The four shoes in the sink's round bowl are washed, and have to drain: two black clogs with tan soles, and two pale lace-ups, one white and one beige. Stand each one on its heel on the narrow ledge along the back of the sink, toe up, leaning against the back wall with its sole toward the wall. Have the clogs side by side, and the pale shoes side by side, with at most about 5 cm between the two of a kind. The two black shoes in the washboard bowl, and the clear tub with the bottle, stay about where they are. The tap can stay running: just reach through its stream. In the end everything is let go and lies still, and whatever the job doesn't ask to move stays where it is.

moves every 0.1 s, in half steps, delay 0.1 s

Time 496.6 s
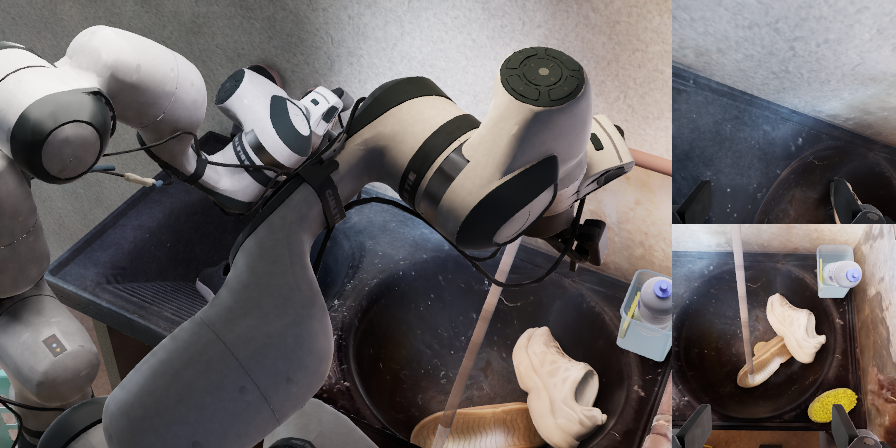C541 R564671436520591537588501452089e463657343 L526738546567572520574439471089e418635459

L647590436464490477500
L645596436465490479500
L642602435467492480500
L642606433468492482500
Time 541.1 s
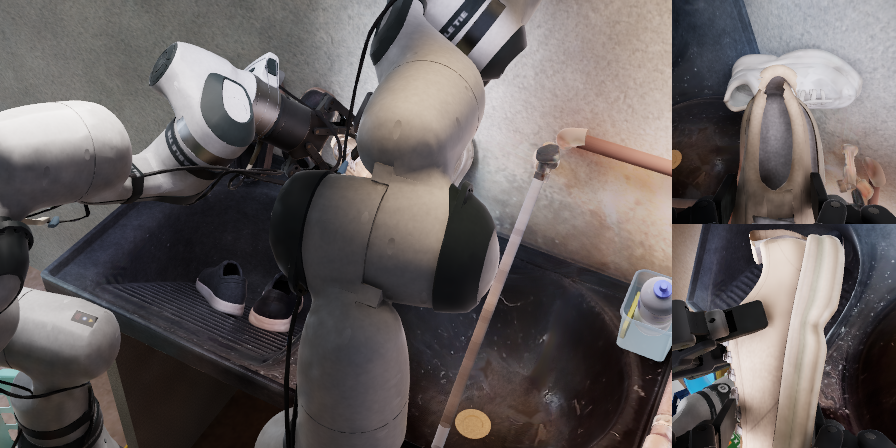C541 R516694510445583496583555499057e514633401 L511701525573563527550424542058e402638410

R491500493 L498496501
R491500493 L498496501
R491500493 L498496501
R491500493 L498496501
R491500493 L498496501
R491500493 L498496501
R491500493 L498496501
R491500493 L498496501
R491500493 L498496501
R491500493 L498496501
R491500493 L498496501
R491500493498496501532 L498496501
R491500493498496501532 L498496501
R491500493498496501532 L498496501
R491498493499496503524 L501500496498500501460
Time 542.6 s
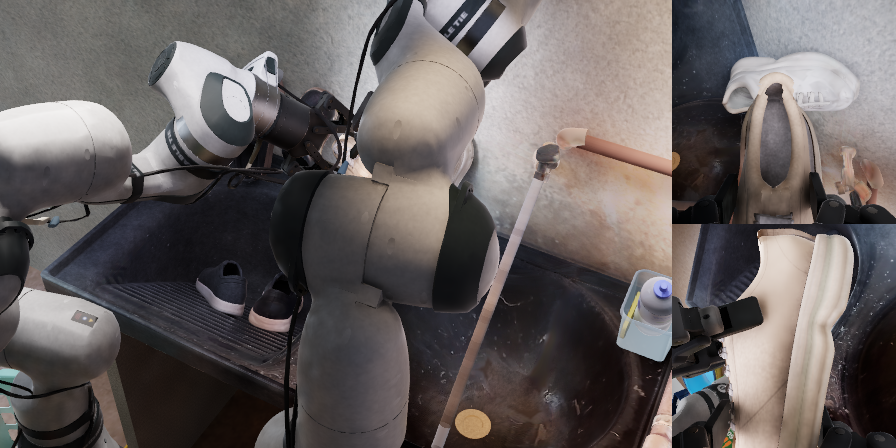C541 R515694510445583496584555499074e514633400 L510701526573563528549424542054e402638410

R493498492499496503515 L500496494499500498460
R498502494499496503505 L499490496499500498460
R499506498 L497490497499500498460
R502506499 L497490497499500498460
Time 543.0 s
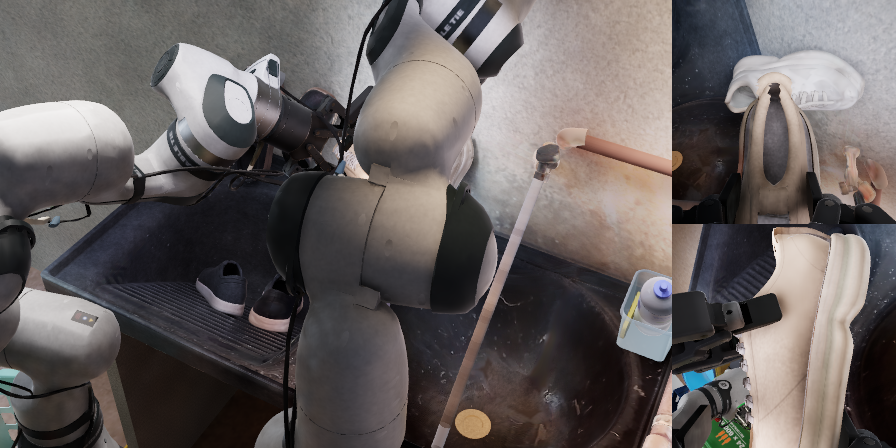C541 R514693509445583495584555500089e514633400 L511702525573563527550425543052e403638410

R503506501 L497490497
R503506503 L497490497
R503504503 L499492496
R503502503 L501496496
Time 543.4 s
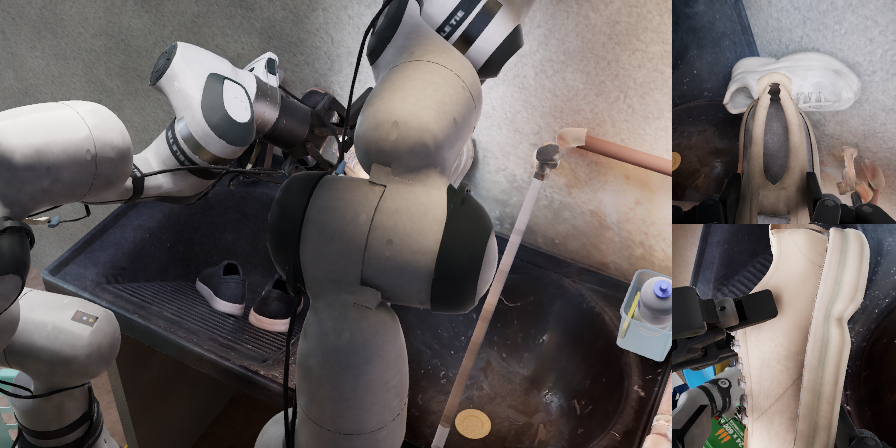C541 R514694509445583494583555500089e514633400 L510700526573563528549424542052e403638410

L501500496
L501502496
R499496503 L501502497
R510478503
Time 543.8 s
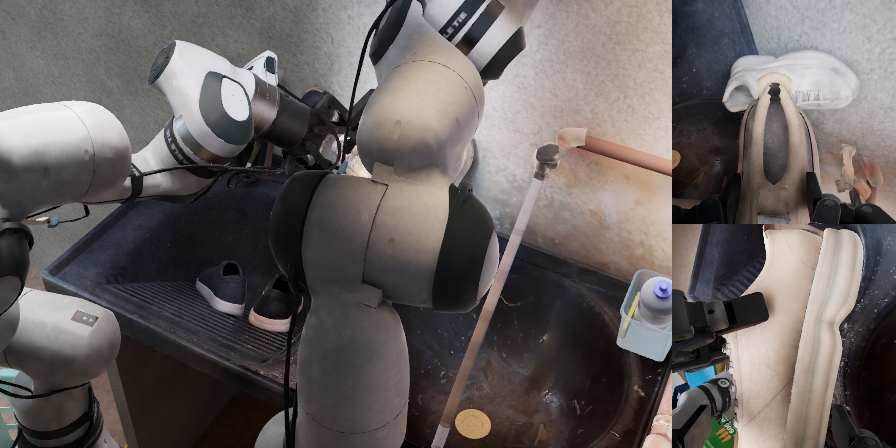C541 R515694509444583494583556500089e514633401 L510700525573563527549424542052e402638410

R520462503
R538438505
R550420509
R568408501503502497500
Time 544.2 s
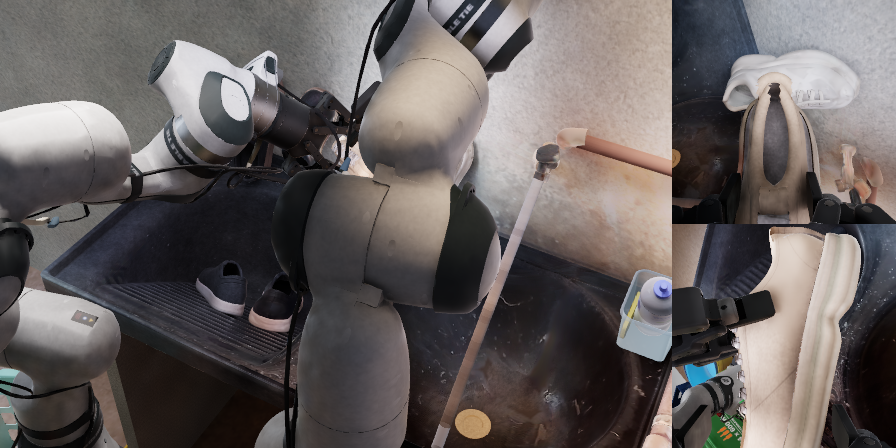C541 R518687508444583495583556501089e515633401 L510700525573563527549424543052e402638410

R581404489507504495500
R597422450517512487500 L499506504491488499490
R606442412527518480500 L497512510482476498490
R608482382528528473500 L494518517473462497490
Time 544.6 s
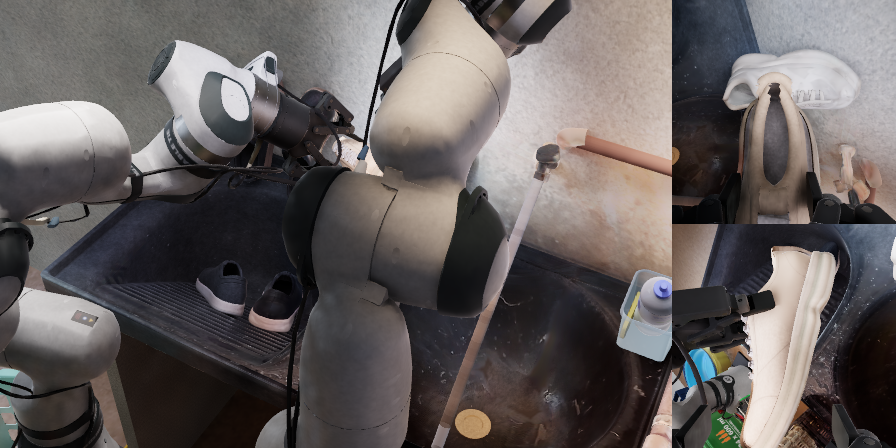C541 R531675505446584503584554502089e514633397 L511700525573563527546426548052e403638410

R602518360530538466500 L493526526469454496490
R588570363523544458500 L490534538465448498490
R577612367515548454500 L489538545465444498490
R564648383506548451500 L491542550465442498490
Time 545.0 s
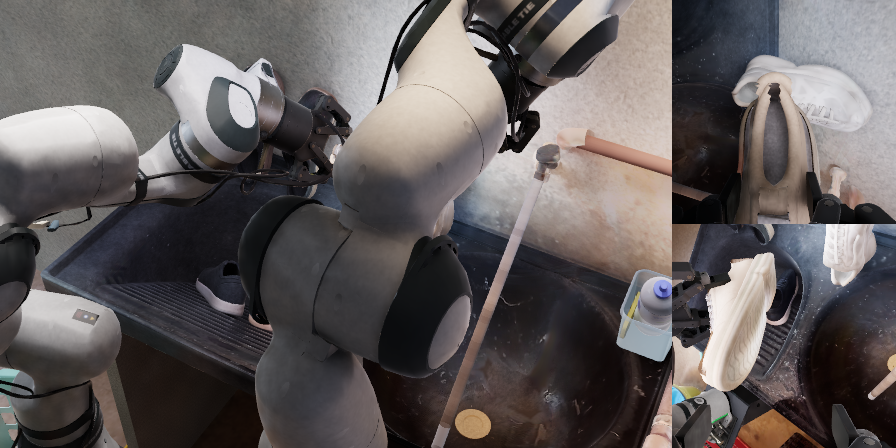C541 R546677489460589523590543491089e503632380 L510704527569566531530436570052e405639409

R558670396499548451500 L495542555467442497490
R551678411493548451500 L500542558468442495490
R548678423489548453500 L503540561469442492490
R542664435487542454500 L506540564471440489490
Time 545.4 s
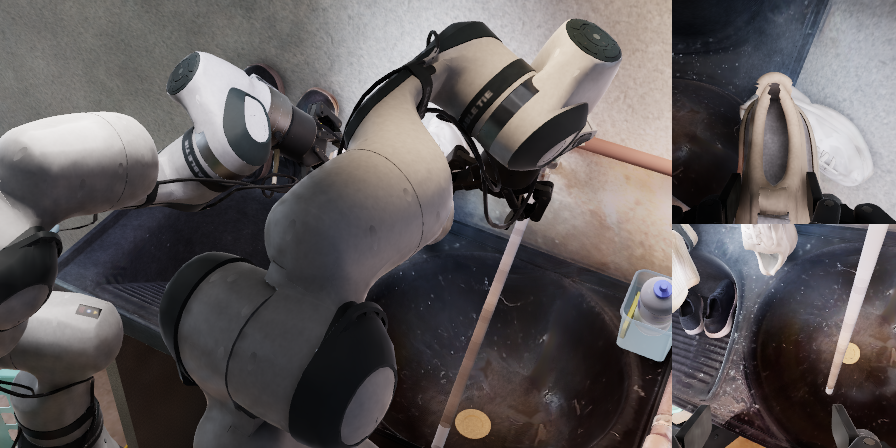C541 R553699478483594528592526471089e488635367 L509710531561570536505450587052e411639411

R541648442486538456500 L510542567471440489490
R538624452487532460500 L512544568472440489490
R537606457489528464500 L513544570472442489490
R533568467492520471500 L514546574474442486490
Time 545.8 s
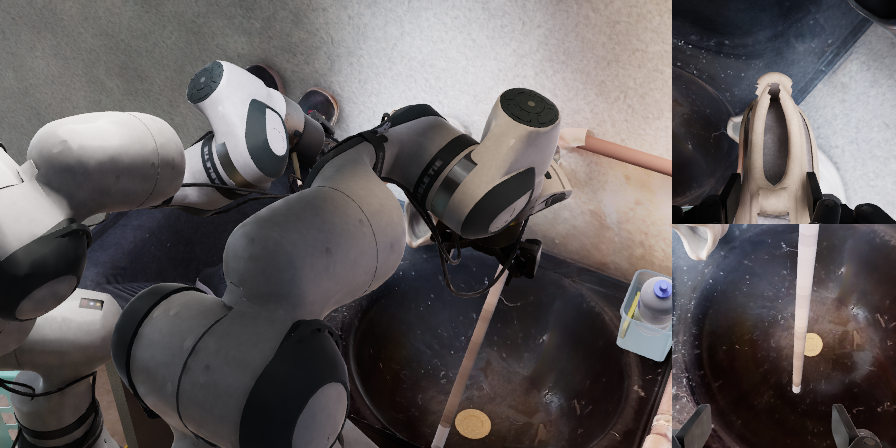C541 R556719473501597524590510457089e480638365 L509717538554573542475466591052e418638416

R528538473494514479500 L517546575476440486490
R527514480496510484500 L517550577477440483490
R525504482497508486500 L522550577479440482490e558500583
R526502484497506486500 L523554581482442481490
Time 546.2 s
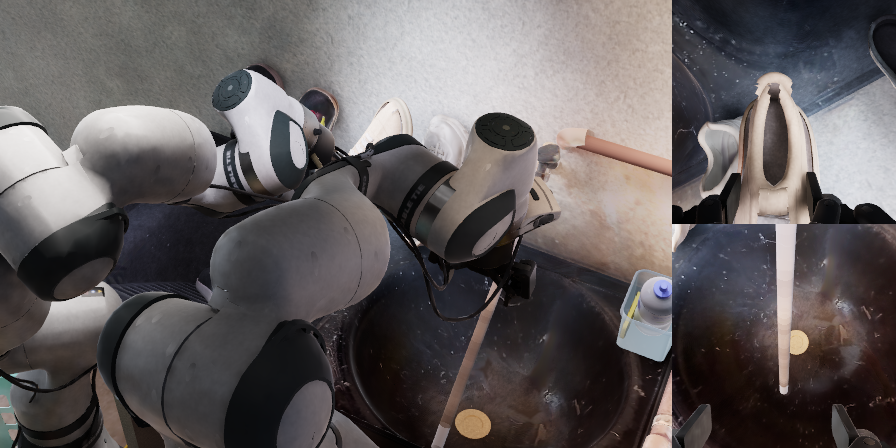C541 R556724471505597523588507454089e477639364 L510726546545576546446482582052e427639424

R524504485495506487500 L527554584482442481490
R519504487496504489500 L530556587486448480490
R510504492497504492500 L532554588489452481490
R505502496 L524548566495464487490
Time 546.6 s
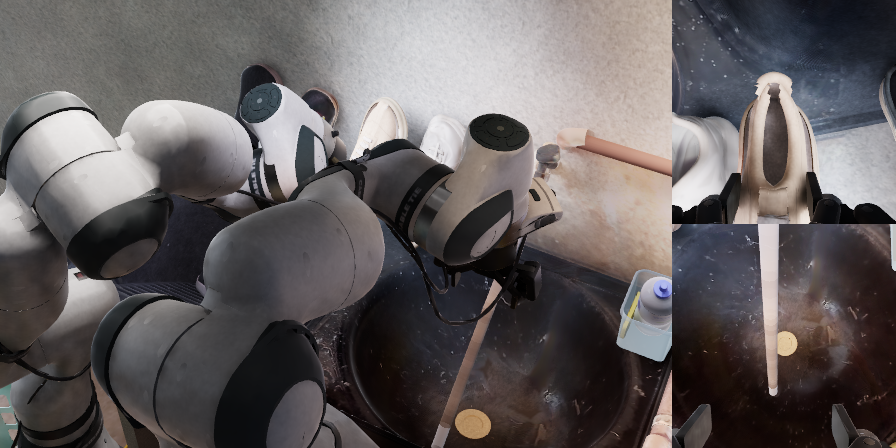C541 R559724470511597521587501452089e475640365 L513738556538578549424496565052e437641433

L516542543498474490490
L510522526504484494490
L509508518508492497490
L509492518510496498490
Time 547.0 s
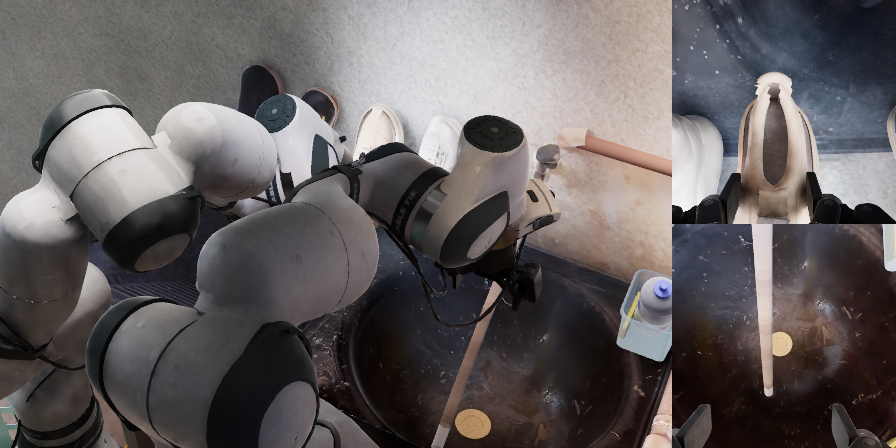C541 R559724469512597521587500451089e474640365 L514745558536579549418502557052e443644437

L508486521510498498490
L506484521508498497490
L506484521508498497490
L504486518506500500490e508506499
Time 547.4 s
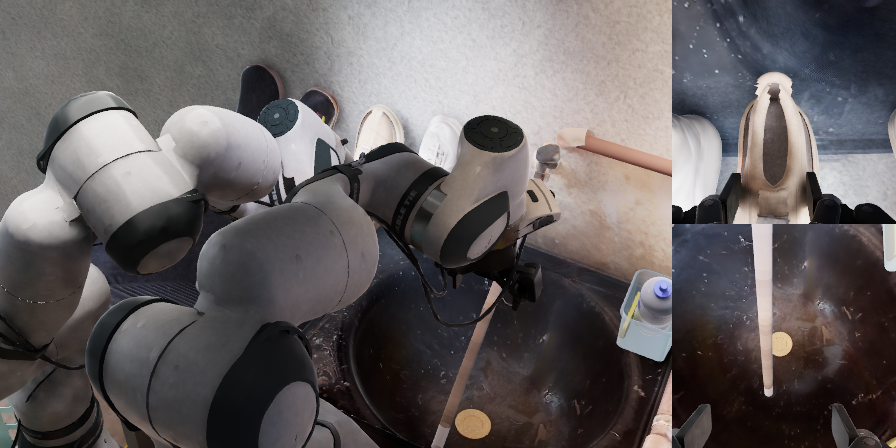C541 R559724469512597521587500451089e474641365 L515744560536578551417502555052e444645437

L503492509e508506497
L501496504
hold
hold
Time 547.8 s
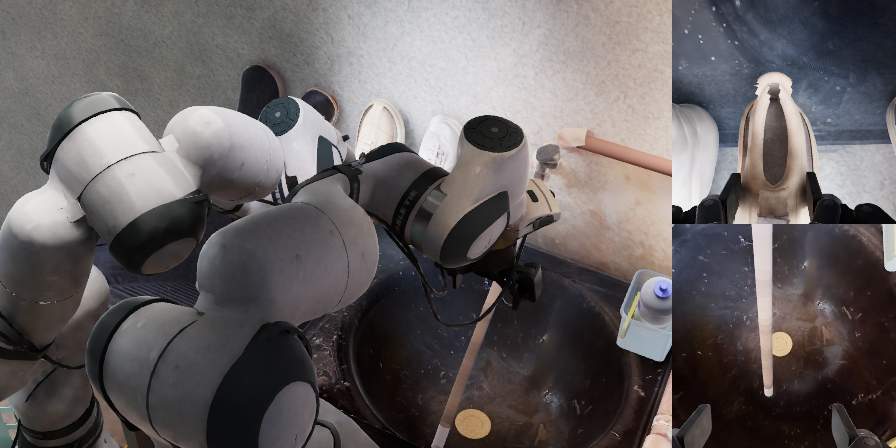C541 R559724469512597521587500451089e474640365 L515743561536577553417501555052e445645438

hold
hold
hold
hold
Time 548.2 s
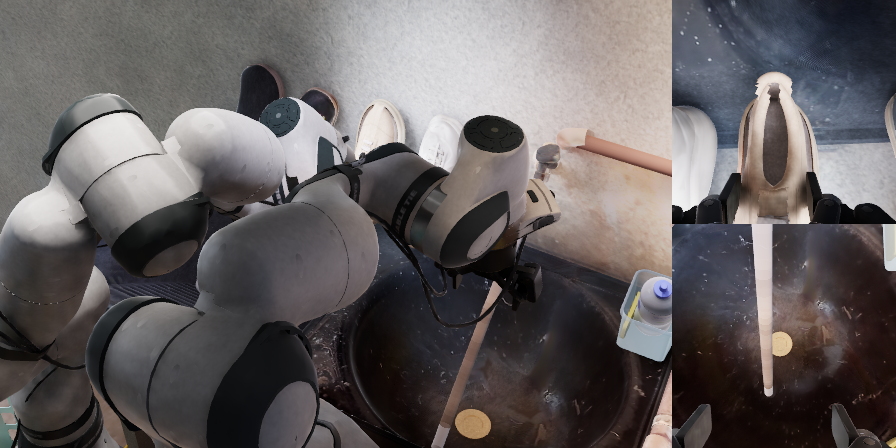C541 R559724469512597521587500451089e475640365 L515743561535577553417500556052e445646437

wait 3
L505502509497498503490
L509506520492498507490
L509506518492498507490
L504506518495496508490e535528485
L500514513498494507490e532526488
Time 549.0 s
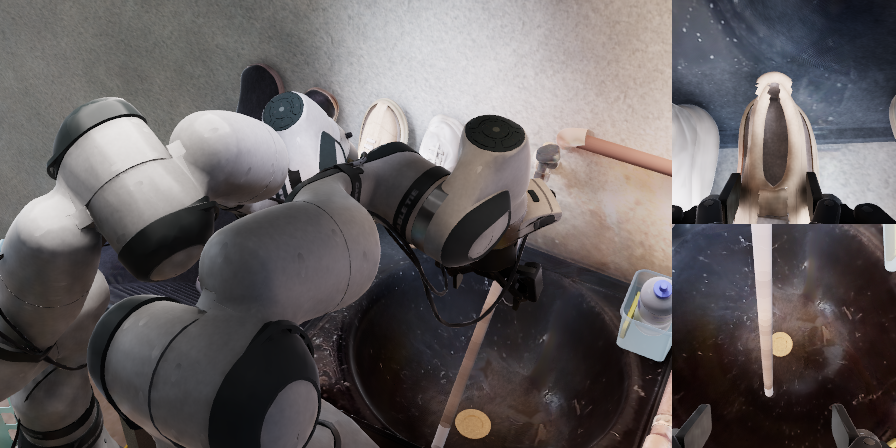C541 R560724469512597521587500451089e475640365 L516743562535579551418500557052e447647437

L496524508498494505490
L498532505497496503490
L498536505496496501490
L500532506e522518507
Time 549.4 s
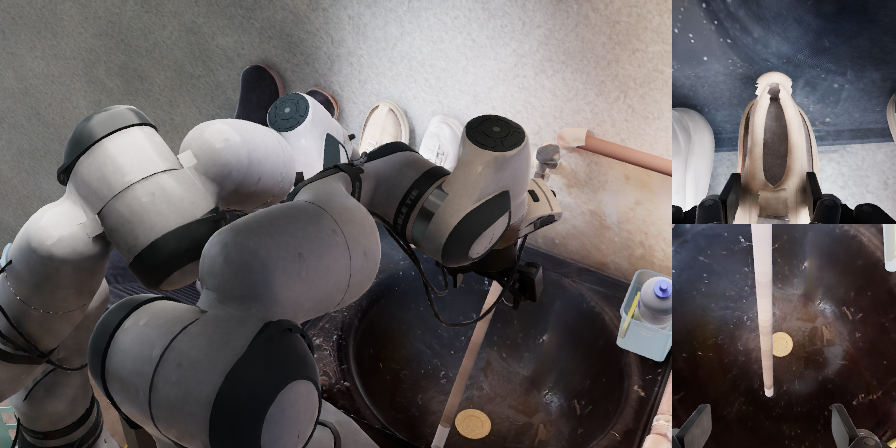C541 R560724470511597521587500451089e475640365 L516746563533579551417498556052e450649436

L501526508e521518505
L501524508
L502524506
L499524504
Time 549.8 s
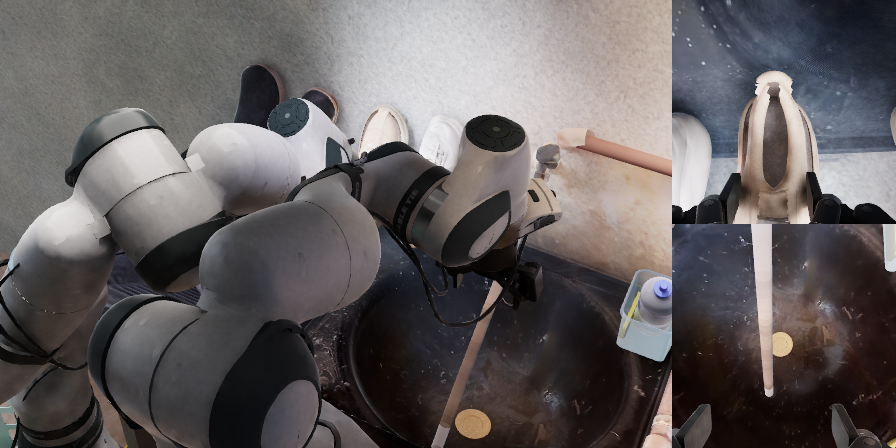C541 R560724470511597521587500451089e475640365 L516747563533579552417499555052e451650436

L498524501
L498524501497500503514
L498524501497500503510
L498524501497500503520
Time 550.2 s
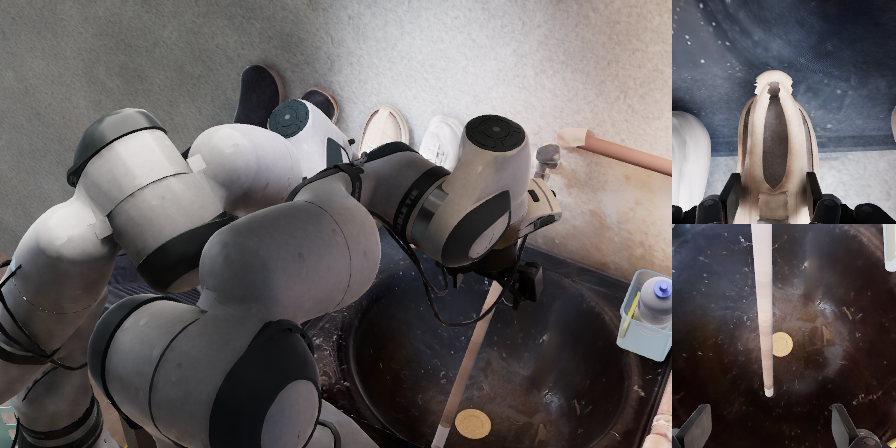C541 R560724470511597521587500451089e475640365 L516747563534579552417499555059e451650437

L496524501497498503513
L496522499497498503507
L496518499
L497514499
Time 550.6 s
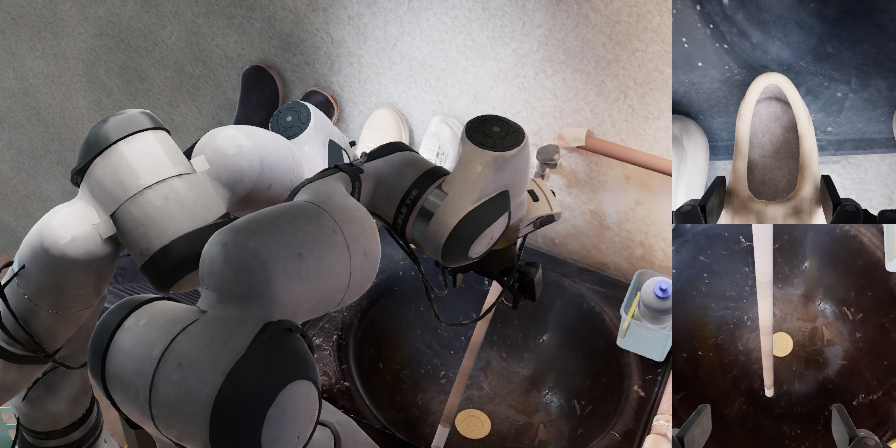C541 R559724470511597521587500451089e475640365 L516749564533579552417498555072e452651437

L499508498
L499504498
hold
hold
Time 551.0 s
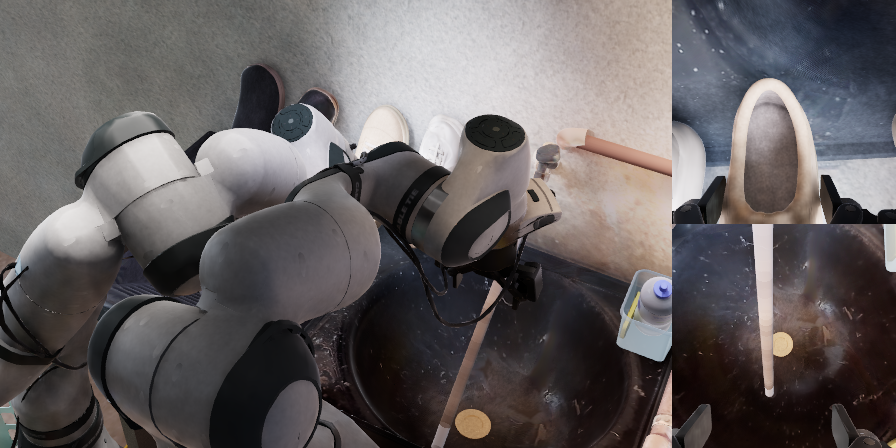C541 R560724470511597521587500451089e475640365 L516750564532580552417498555072e453652437

hold
L499496498500500500518
L499490498500500500518
L499490498500502500515
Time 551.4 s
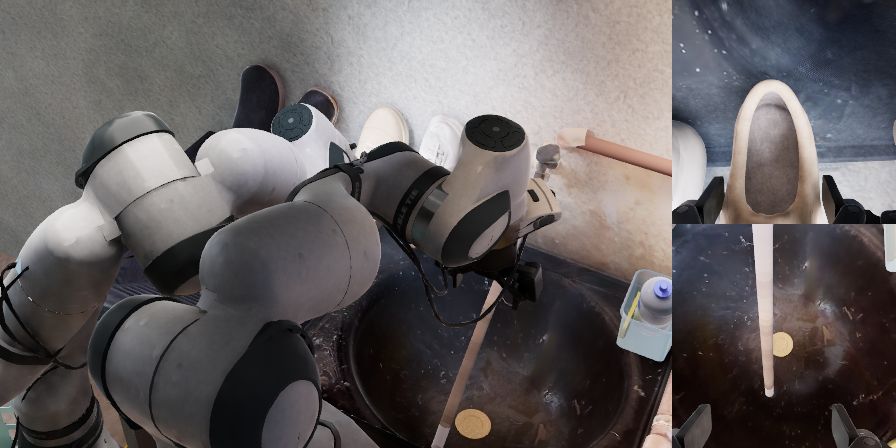C541 R560724470511597521587500451089e475640365 L516750564532580551416499554084e453652437

L499492498500502500505
L499494496
L498496494
L498496494
L498496494
L498496494
L498496494
L500498494
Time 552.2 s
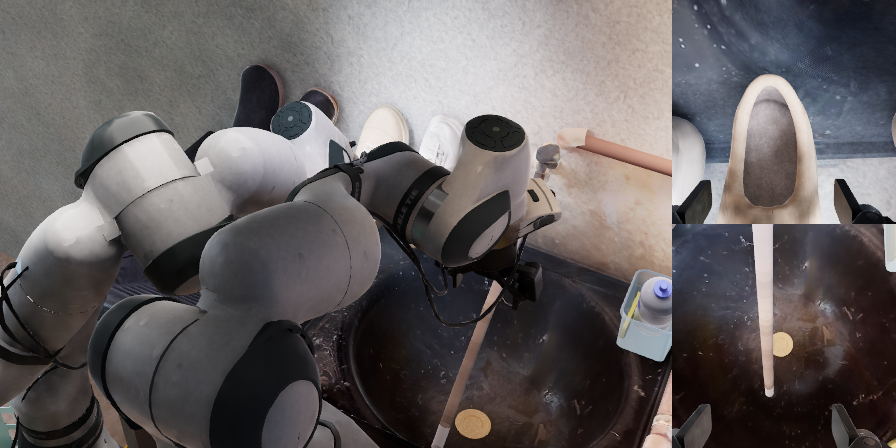C541 R560724470511597521587500451089e475640365 L516749564532579552416499554089e453652437

L498500494
L498502494
L496502495
L496502495
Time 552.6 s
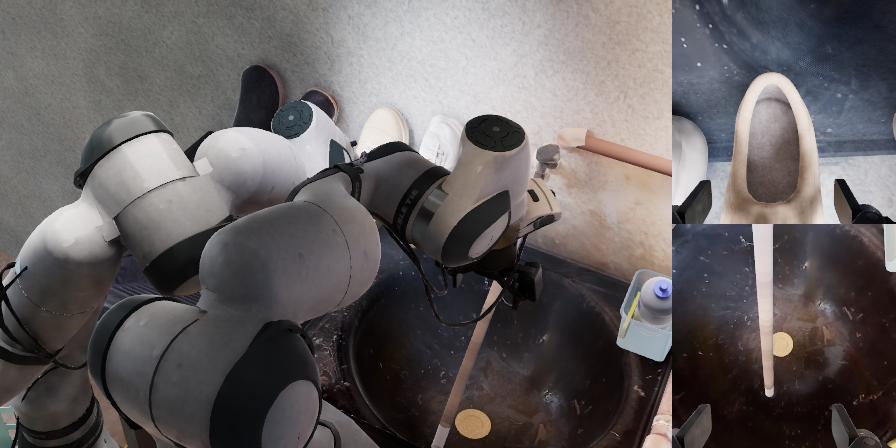C541 R560724470511597521587500451089e475640365 L517749564532579551417499555089e453651437

L497502497
L497502497
hold
hold
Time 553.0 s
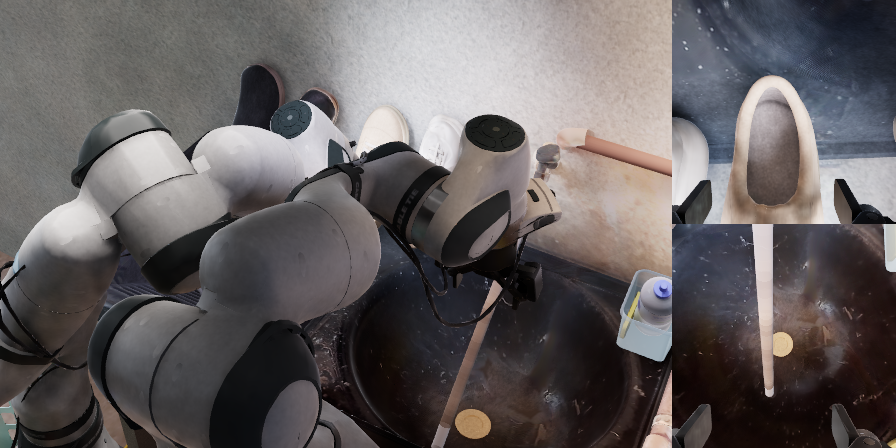C541 R560724470511597521587500451089e475640365 L516749563533580551417499555089e452651437

hold
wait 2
L492482490
L484464480
L475440462
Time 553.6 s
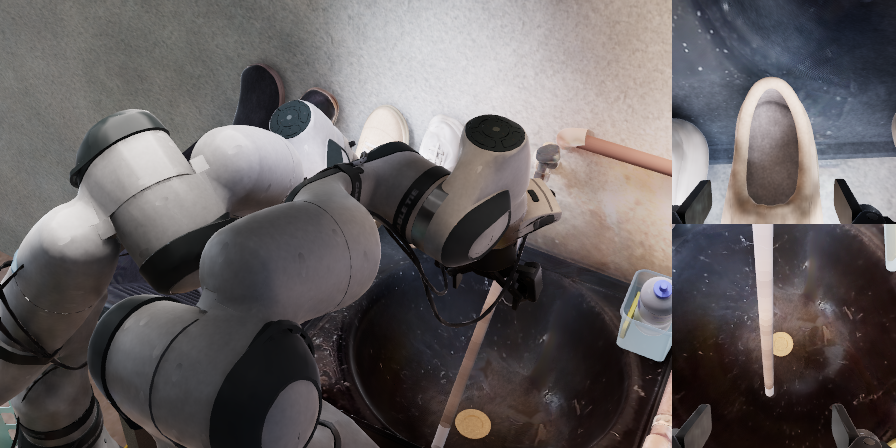C541 R559724470511597521587501451089e475640365 L515747563532579552417497556089e450650435

L470426447e450478421
L464428430e447484402
L459434423
L463458433
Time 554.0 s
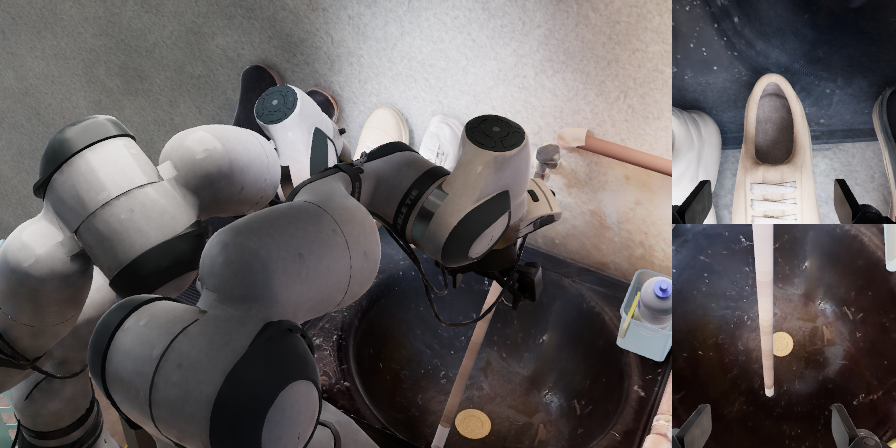C541 R559724470511597521587501451089e475640365 L511736555534580550418499557089e443646426

L469476450501494502500
L475488467503492503500e505532428
L480490480503492503500e516538434
L484488487505492502500
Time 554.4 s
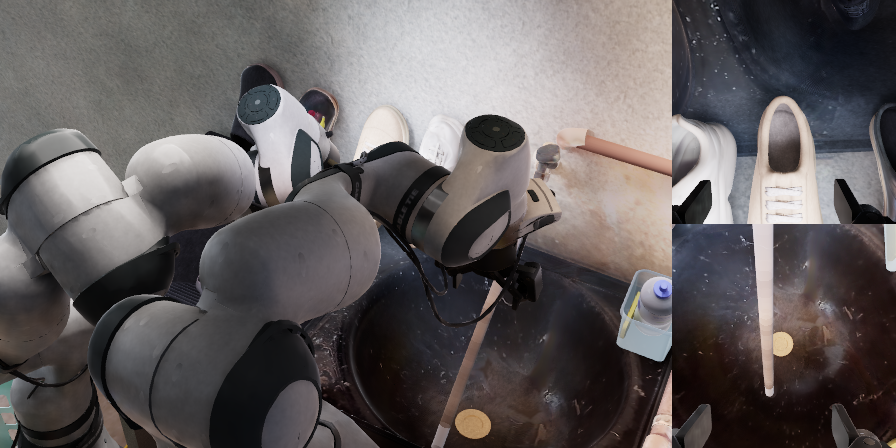C541 R559724470511597521587501451089e475640365 L507735547534581548418500557089e438646418

L489484487506492500500
L493484486506494498500
L494484485506494498500
L497484491503494497500e516536451
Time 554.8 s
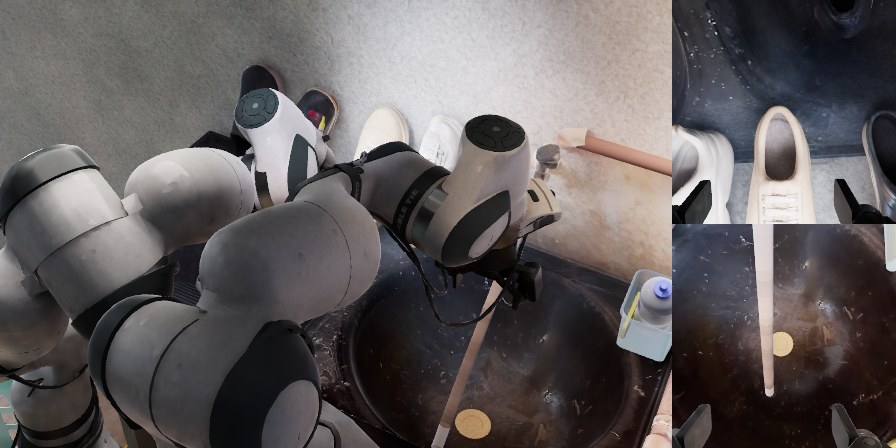C541 R559724470511597521587501451089e475640365 L505735545532581549418498557089e438647414

L501484496503494497500e519534459
L502484499505494496500
L503484503506496498500
L505486502506496498500
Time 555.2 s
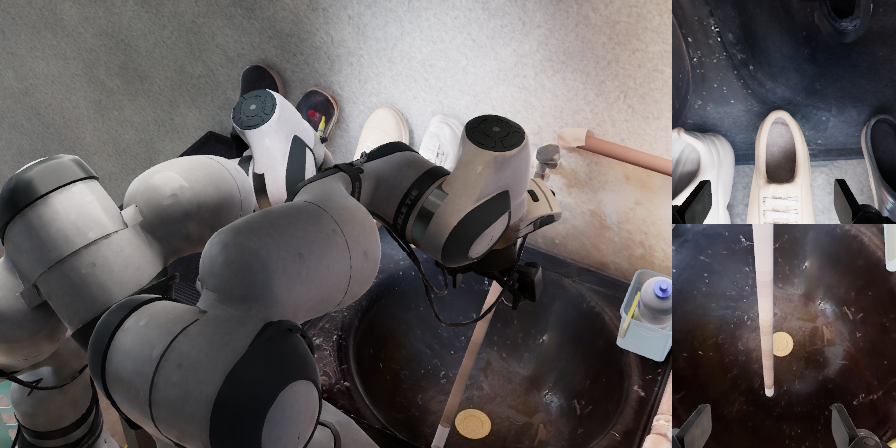C541 R559724470511597521587501451089e475640365 L504735544532581549417499556089e439649411

L505486502506496498500
L505486502506496498500
L505490502
L504494501
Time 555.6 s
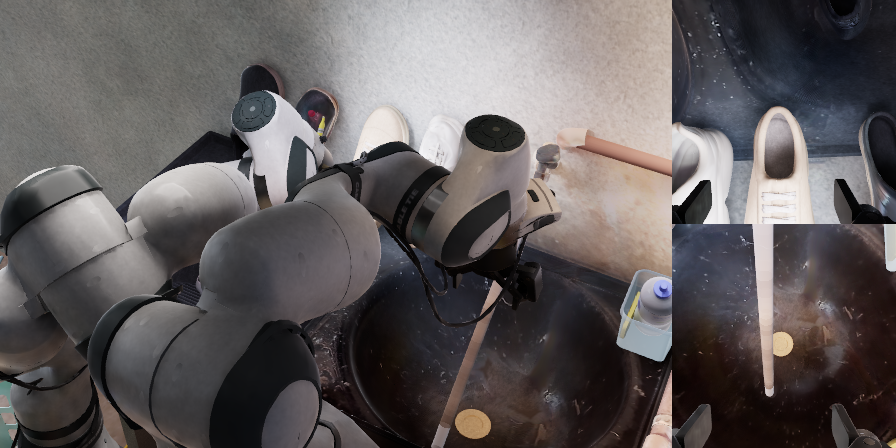C541 R559724470511597521587501451089e475640365 L504733545532580551416498555089e440651409

L504498501
L504500501
L504502501
L504504501
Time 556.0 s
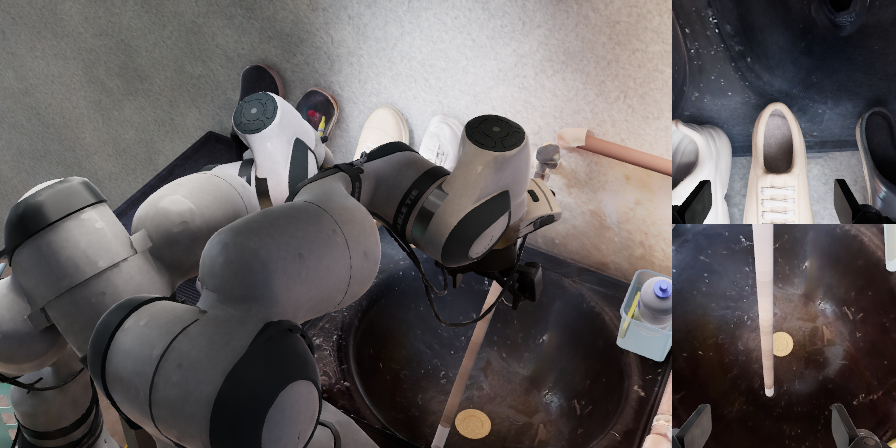C541 R559724470511597521587501451089e475640365 L504733545531579552416497555089e441652407

L504502501
L504502501
L503502501
hold
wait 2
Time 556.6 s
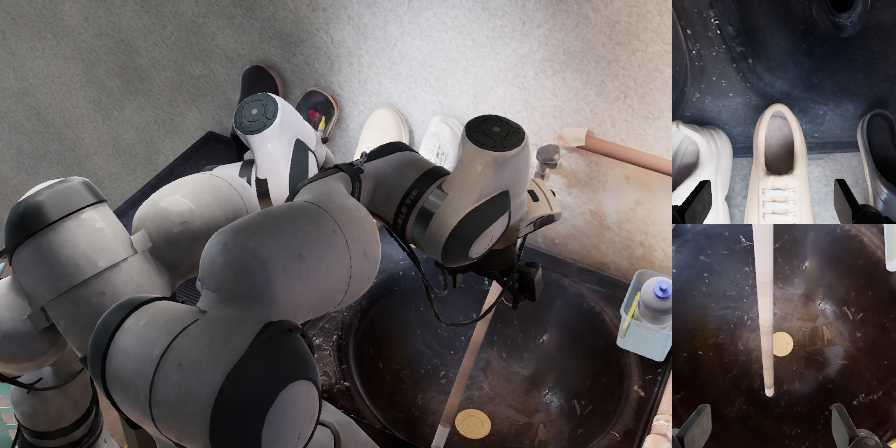C541 R559724470511597521587501451089e475640365 L504733544532580551416498555089e441652407

L503500503
L501498504
L499498504
L499498504
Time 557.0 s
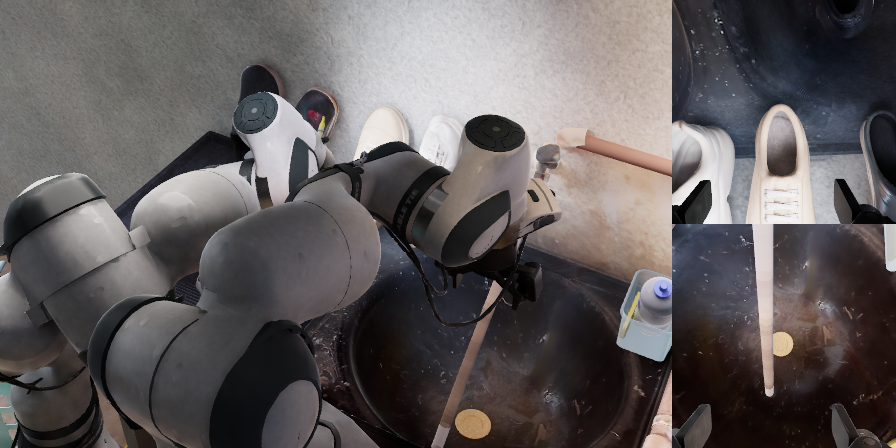C541 R559724470511597521587501451089e475640365 L505733544532580551416499555089e440652408

L499498503
hold
hold
hold
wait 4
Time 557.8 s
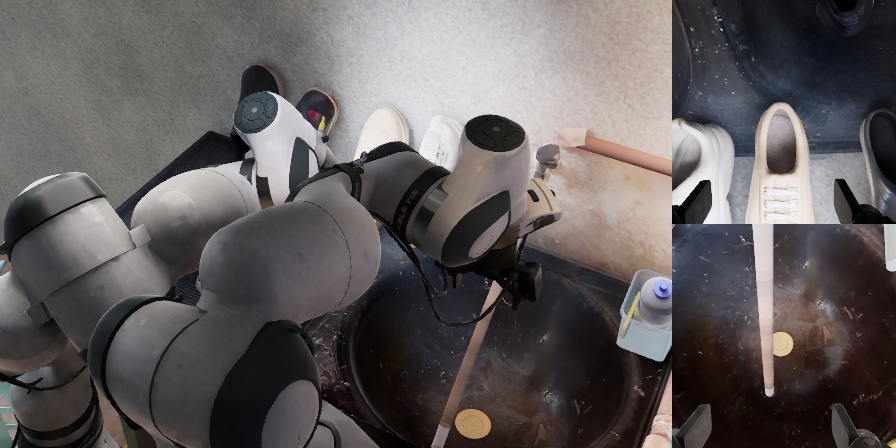C541 R559724470511597521587501451089e475640365 L505733544532580551416499555089e440652408

hold
hold
hold
hold
